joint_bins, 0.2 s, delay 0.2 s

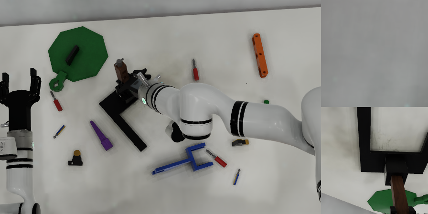R joints 68 101 -154 -70 36 36 -125, 465 52 126, 52 42 -75, -63 78 0, 20. L joints -23 -119 158 11 -83 72 -12, 489 300 148, 100 2 -1, 2 -99 14, 62. Camera 111 -3 1038, 29 -3 -96, -9 -100 0

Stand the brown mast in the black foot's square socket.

130 127 126 130 134 125 125 0 128 128 128 128 128 128 128 255
